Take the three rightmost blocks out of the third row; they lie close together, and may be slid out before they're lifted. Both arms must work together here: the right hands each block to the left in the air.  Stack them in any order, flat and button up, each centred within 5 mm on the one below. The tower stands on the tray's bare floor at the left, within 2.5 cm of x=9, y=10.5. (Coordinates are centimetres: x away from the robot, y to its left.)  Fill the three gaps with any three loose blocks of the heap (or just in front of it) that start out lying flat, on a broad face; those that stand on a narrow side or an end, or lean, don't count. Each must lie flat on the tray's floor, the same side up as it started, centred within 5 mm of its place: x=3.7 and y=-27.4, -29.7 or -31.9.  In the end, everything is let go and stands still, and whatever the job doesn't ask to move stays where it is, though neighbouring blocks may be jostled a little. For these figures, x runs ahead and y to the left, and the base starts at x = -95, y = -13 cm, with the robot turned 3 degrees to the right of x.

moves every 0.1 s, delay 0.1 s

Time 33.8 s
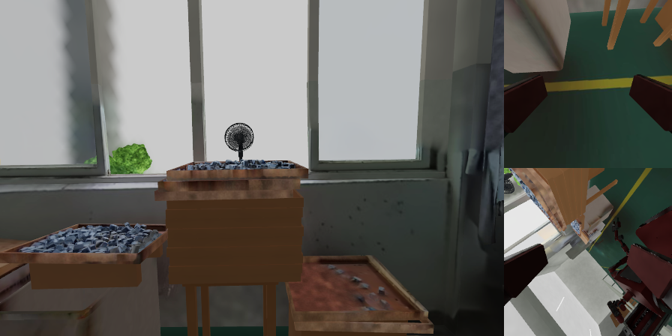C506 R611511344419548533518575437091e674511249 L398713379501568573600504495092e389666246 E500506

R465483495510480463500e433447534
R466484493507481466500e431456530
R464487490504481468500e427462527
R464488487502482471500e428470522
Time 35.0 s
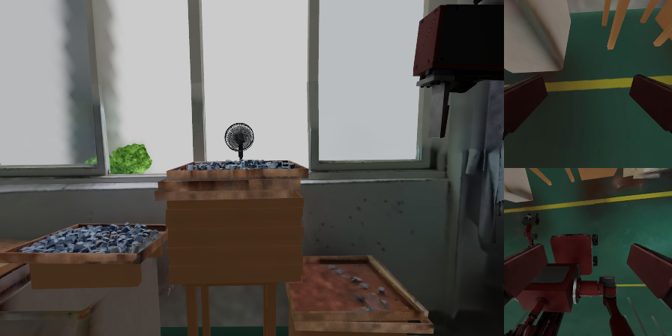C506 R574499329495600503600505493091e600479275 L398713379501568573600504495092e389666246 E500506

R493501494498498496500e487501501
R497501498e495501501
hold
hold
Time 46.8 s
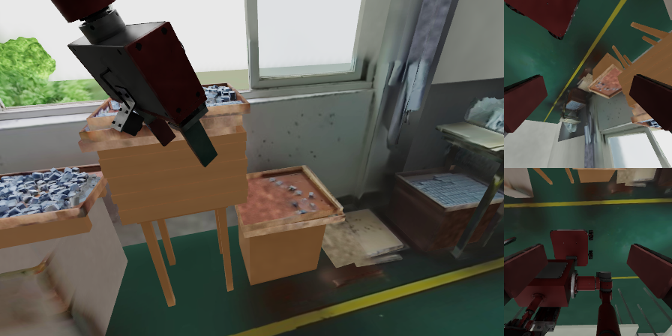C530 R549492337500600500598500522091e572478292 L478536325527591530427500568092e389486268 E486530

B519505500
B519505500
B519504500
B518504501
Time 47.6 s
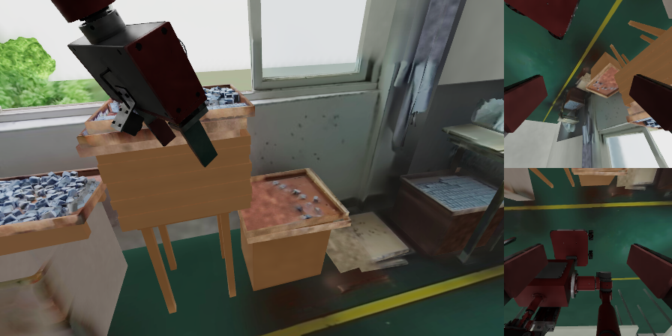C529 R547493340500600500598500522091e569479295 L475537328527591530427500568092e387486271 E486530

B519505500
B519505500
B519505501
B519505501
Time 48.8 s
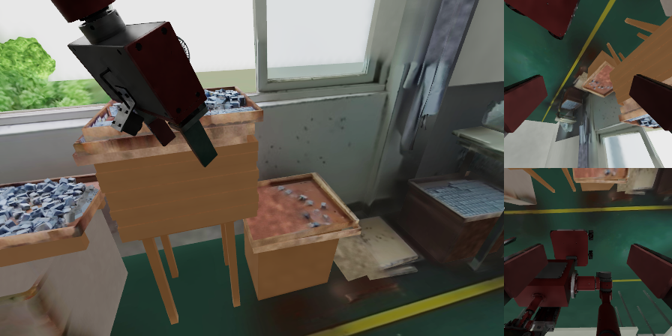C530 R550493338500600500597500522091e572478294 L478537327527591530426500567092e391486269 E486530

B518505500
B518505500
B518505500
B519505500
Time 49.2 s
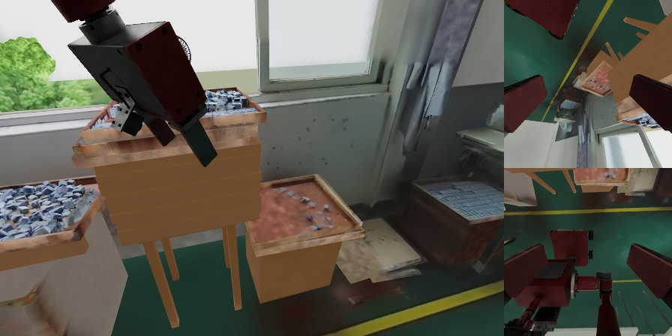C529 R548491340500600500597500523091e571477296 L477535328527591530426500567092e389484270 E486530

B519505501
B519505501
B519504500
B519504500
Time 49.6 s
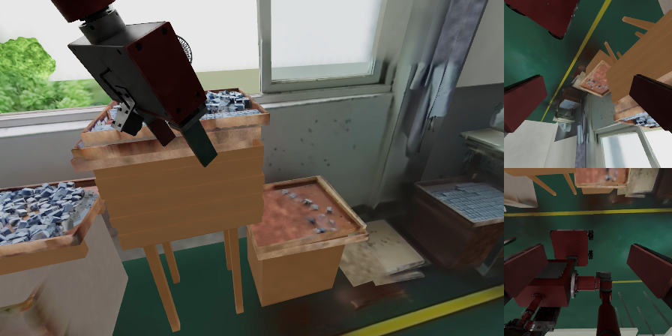C529 R547491340500600500598500521091e569477295 L475535328527591530427500568092e387484271 E486530

B519504500
B519505501
B519505501
B519505500
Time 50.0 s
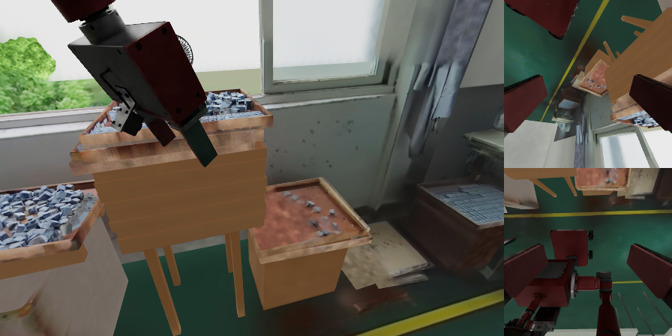C529 R547489338500600500598500521091e569474293 L475533327527591530427500568092e387482270 E486530

B519505500
B519505500
B519505500
B518505500
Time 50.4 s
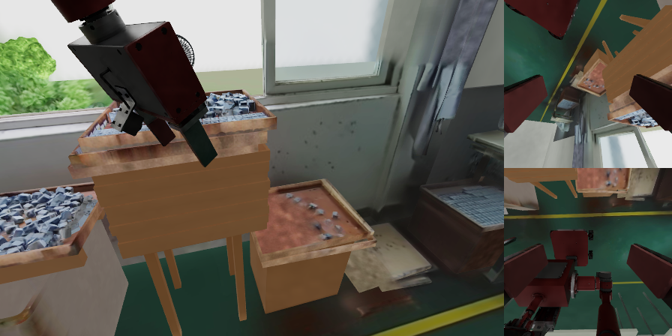C529 R547488344500600500598500522091e570474300 L476532333527591530427500568092e388482275 E486530

B518505501
B518504501
B519504500
B519504500
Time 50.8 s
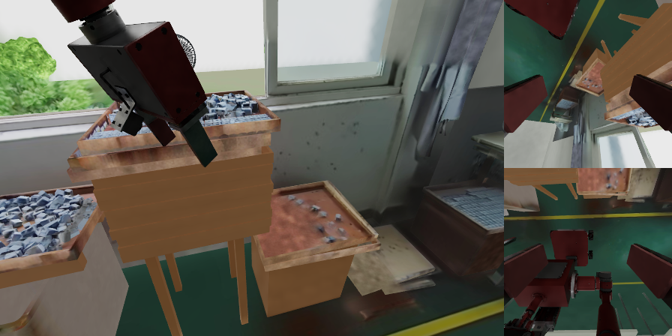C530 R547493340500600500598500522091e570479296 L476537328527591530426500567092e388486271 E486530

B519505500
B519505500
B519505501
B519505501
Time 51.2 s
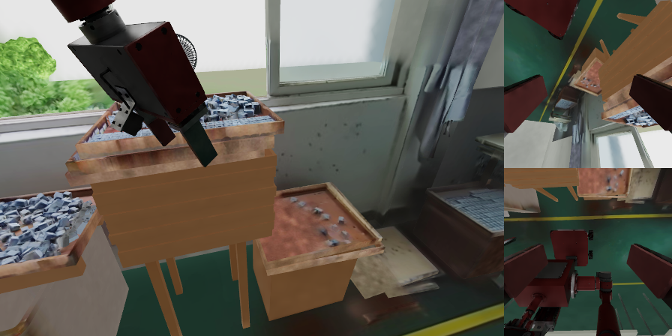C529 R546492342500600500598500521091e569478297 L475536331528591530427500568092e386486274 E486530

B519505500
B519505500
B519505500
B519505501
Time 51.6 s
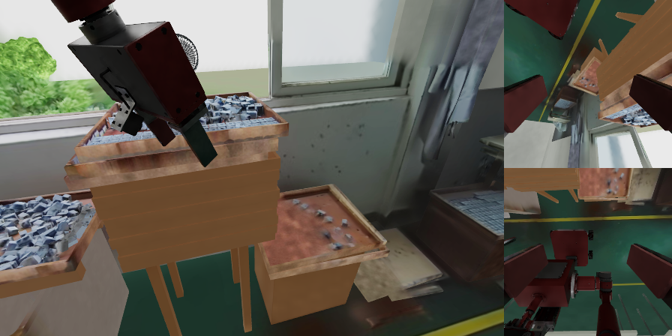C529 R548491341500600500598500521091e570477296 L476535330527591530427500568092e388484273 E486530

B519505500
B519505500
B519504501
B518504501
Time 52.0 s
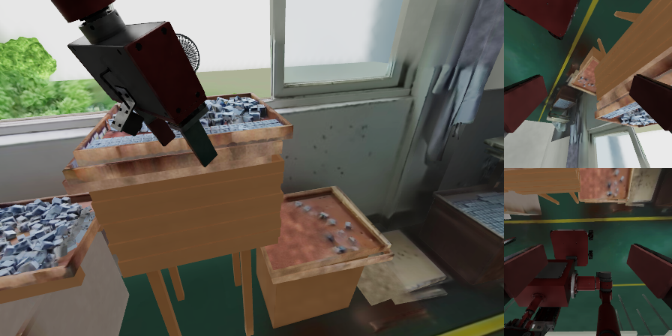C530 R546492340500600500598500522091e569478296 L475536329527591530426500568092e387485271 E486530

B518504500
B518505500
B519505500
B519505500
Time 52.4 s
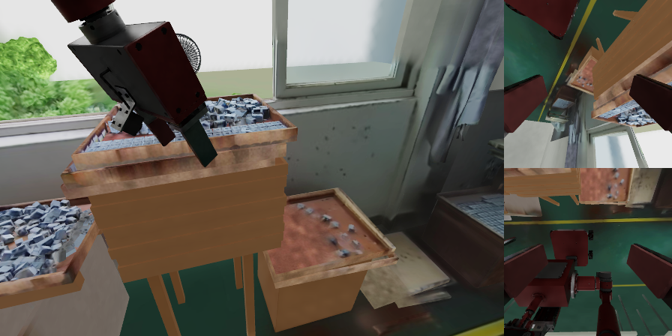C529 R546495339500600500598500522091e569481295 L475539328527591530426500568092e387489270 E486530

B519505500
B519505501
B519505500
B519505500
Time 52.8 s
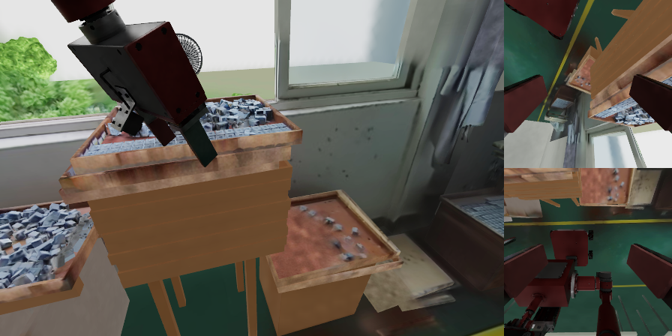C530 R551489341500600500598500522091e573475297 L479533330527591530427500568092e391482272 E486530

B519505501
B519504501
B519504500
B519504500
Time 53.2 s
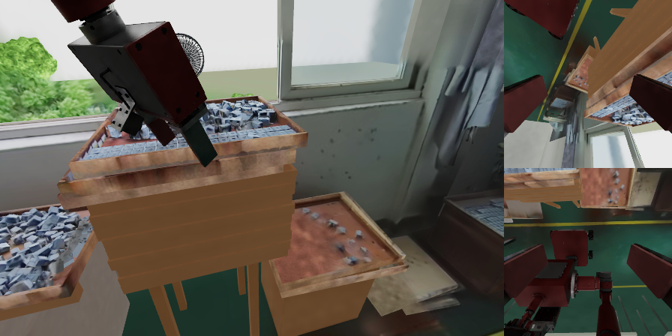C529 R548493335500600500598500522091e571479291 L477537324527591530426500567092e389487266 E486530

B519505501
B519505500
B518505500
B518505500
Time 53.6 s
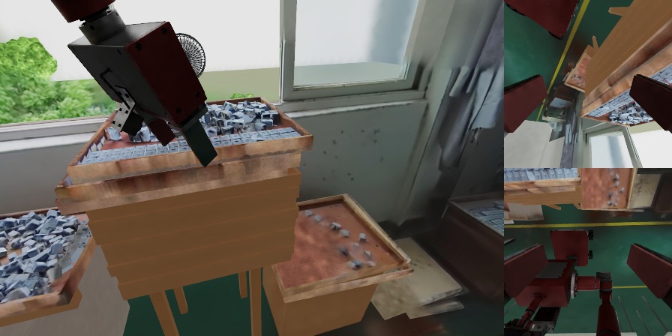C529 R548491342500600500597500522091e571476298 L477535330527591530426500567092e389484272 E486530

B518505501
B519505501
B519505500
B519505500
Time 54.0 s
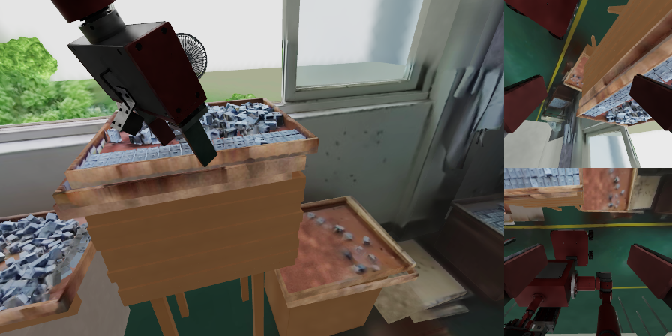C529 R548491340500600500598500522091e571477296 L477535328527591530426500568092e389484271 E486530

B519505500
B519504501
B519504501
B519504500
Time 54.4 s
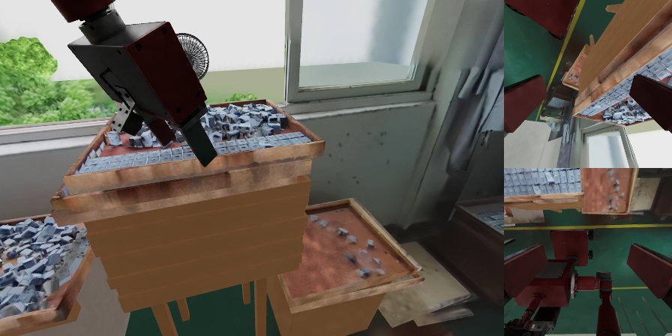C530 R547491340500600500598500522091e570477296 L476535329527591530426500568092e388485271 E486530

B519505500
B519505500
B519505501
B519505501
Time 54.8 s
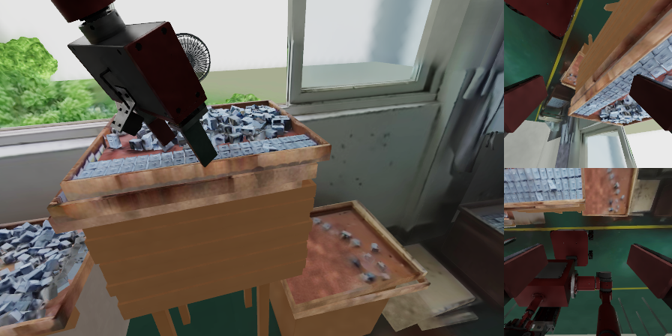C530 R548493340500600500597500522091e571479295 L477537328527591530426500567092e389486270 E486530

B519505500
B519505500
B518505500
B518505501
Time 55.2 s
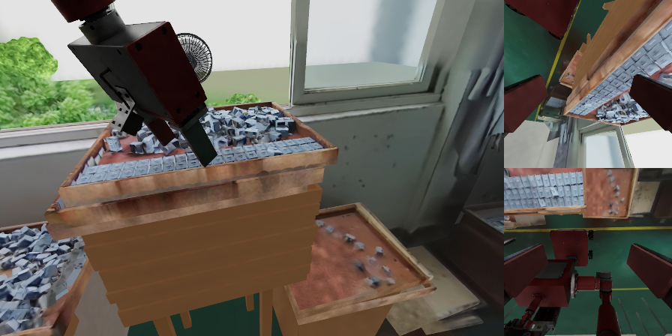C530 R546493340500600500598500521091e568479295 L474537328527591530427500568092e386487271 E486530

B518505501
B519504500
B519504500
B519504500
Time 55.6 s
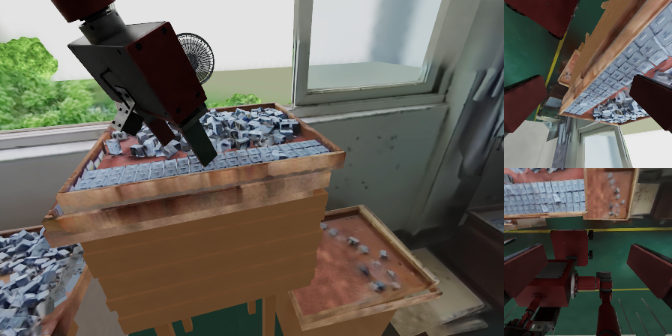C530 R546490337500600500597500523091e569476293 L475534325527591530426500567092e387483267 E486530

B519505500
B519505501
B519505501
B519505500
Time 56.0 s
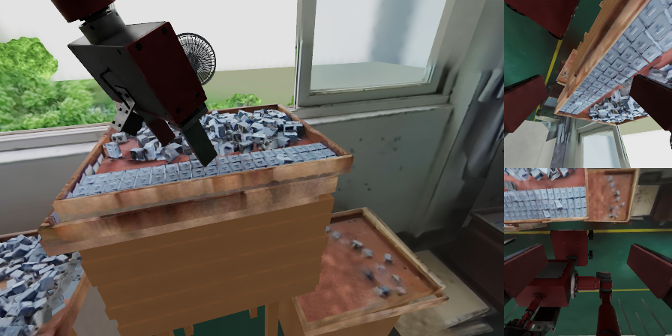C530 R546492338500600500598500522091e568477293 L474536326527591530427500568092e386485269 E486530

B519505500
B519505500
B519505500
B519505501
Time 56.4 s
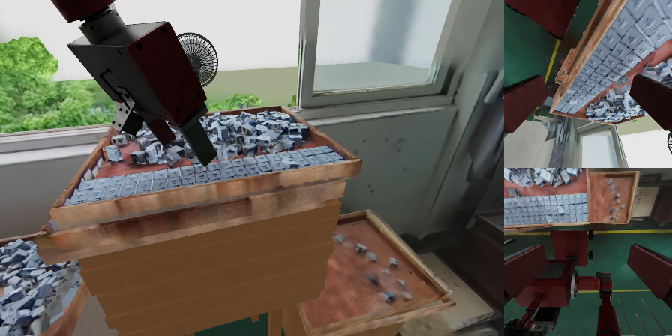C529 R546492340500600500598500521091e569478295 L475536329527591530427500568092e387485272 E486530

B519504501
B519504500
B519504500
B519505500
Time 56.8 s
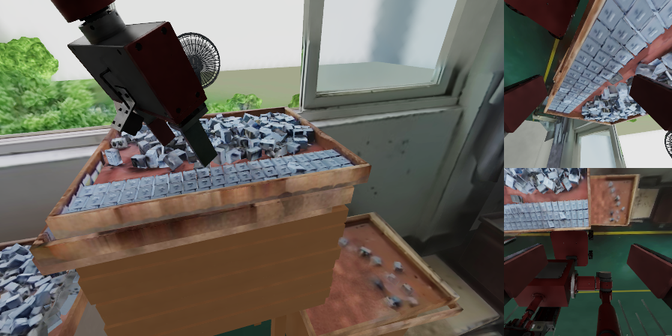C529 R546486339500600500598500521091e569472295 L475531328527591530427500568092e387480271 E486530

B518505501
B518505501
B518505500
B519505500
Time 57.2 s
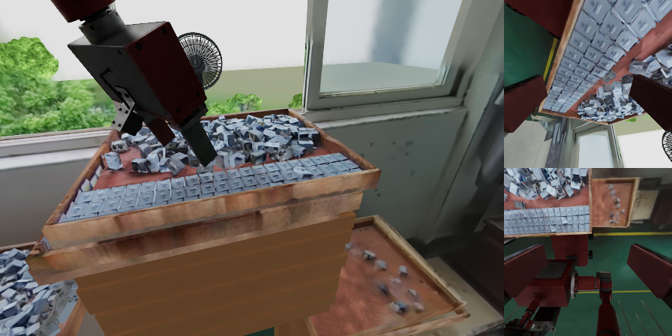C529 R546489336500600500598500521091e568475291 L475533325527591530427500568092e386483268 E486530

B519505500
B519505500
B519505500
B519505500
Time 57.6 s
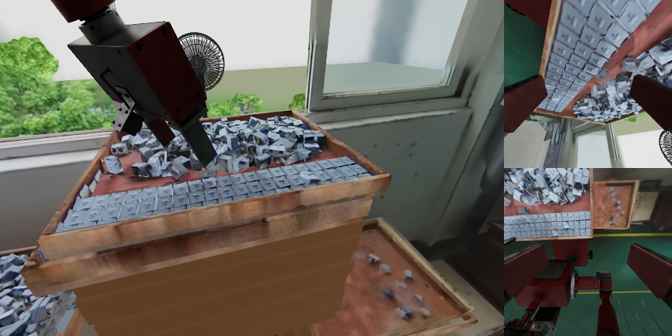C529 R549492339500600500598500522091e571478295 L477536328527592530426500568092e389486271 E486530

B519504501
B519504501
B519504501
B519505500
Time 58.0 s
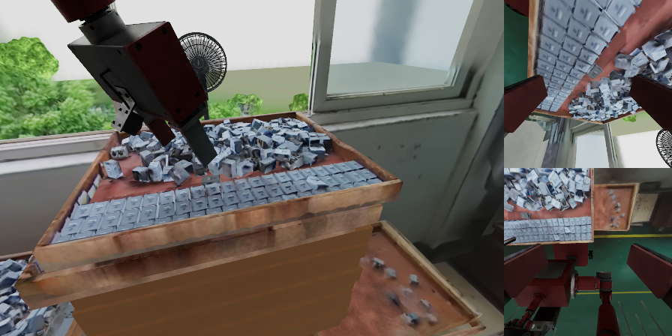C530 R546492336500600500598500521091e568478292 L475536325527592530427500568092e386486268 E486530

B514504500
B509503500
hold
hold
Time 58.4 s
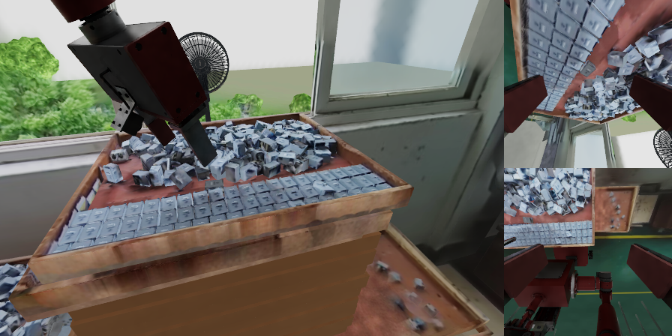C529 R545492339500600500597500522091e568478294 L474536327527592530426500567092e386485269 E486530

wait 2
R500501502e502499501
R498503506501500500500e506499502
R496507510502500499500e510499505
R494512514502500498500e515500509
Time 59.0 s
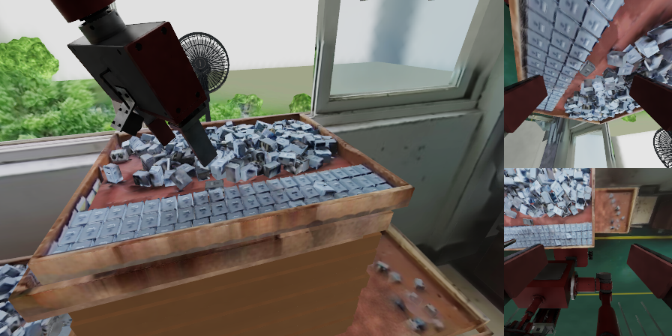C529 R545493340501600501597499522091e570477295 L474536327527592530426500567092e386485269 E486530

R494516518502500498500e517500511
R492522519503500498500e521500511
R490527517e527499511
R490532514501499500500e527501512
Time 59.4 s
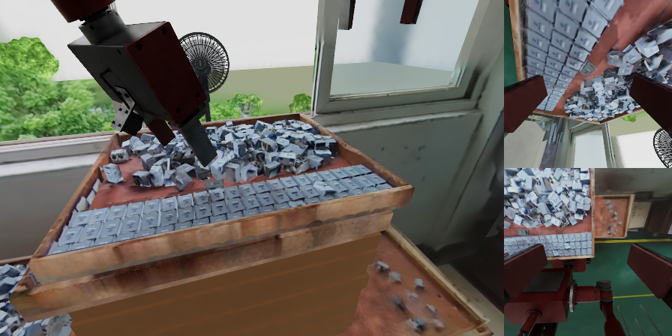C529 R541501348504600505597495522091e577478299 L474536327527592530426500567092e386485269 E486530

R490536510501498500500e528502512
R491540506e529503513
R492543500499498500500e529505513
R494545494498498501500e528505512
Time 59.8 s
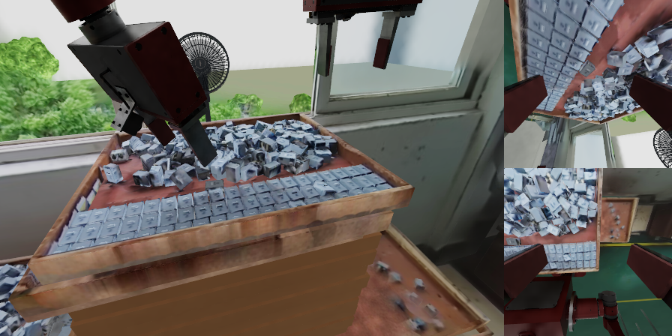C529 R537517351504600507597495524091e589478304 L474536327527592530426500567092e386485269 E486530

R496545489498499502500e528505510
R498542486497499502500e525506509
R499540484497499501500e522506508
R501534484497500501500e518506506
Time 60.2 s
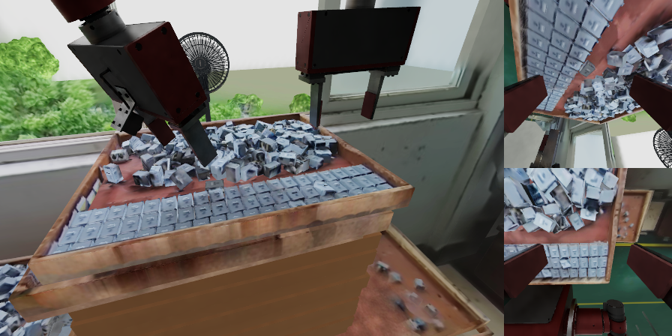C529 R535535347501600503597498525091e600481308 L474536327527592530426500567092e386485269 E486530

R502528484497500501500e516505505
R502521487497500501500e512504504
R501512492e507502502
R501504497e503501501
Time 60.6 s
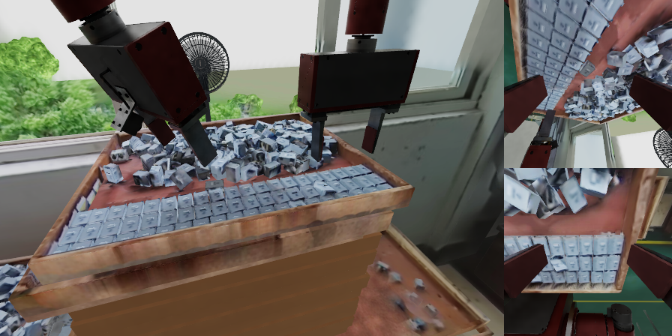C529 R535546341500600499597500526091e606483310 L474536327527592530426500567092e386485269 E486530

hold
hold
hold
hold
R500501500500500500460 L496502500500499500460
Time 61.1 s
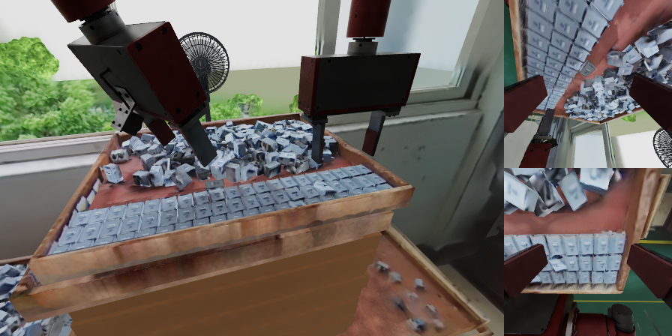C529 R535547340500600499597501526091e607483310 L474536327527592530426500567092e386485269 E486530

R500502500500500500460 L492503500500499500460
R500502500500500500464 L492502500500500500467
R500501500500500500477 L495501500500500500479
R500502500500500500492 L497501500500499500493
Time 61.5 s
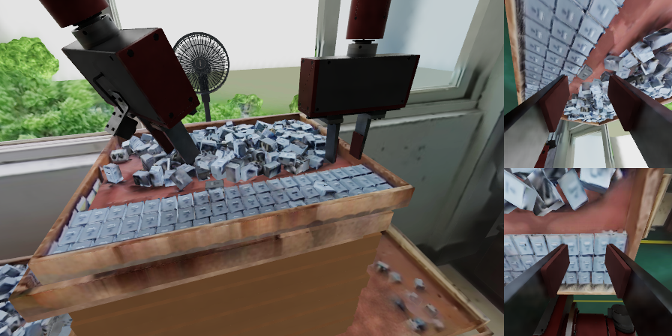C529 R535548340500600499597501526038e607483310 L472537326526592530426500567040e385486269 E486530

R500503500 L497501500
R500503500 L497501500
R500503500 L496501501501499499500
R500502500 L496500501
